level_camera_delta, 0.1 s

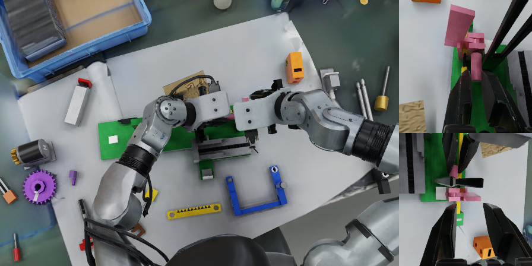R 111 714 183, -37 89 26, -16 -34 93, 29. L 58 779 175, 76 64 10, 14 -1 -99, 11. Camera 824, 0 98 18, 100 0 0

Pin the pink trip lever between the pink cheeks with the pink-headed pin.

R504499503500503500499 L500500500500500500489
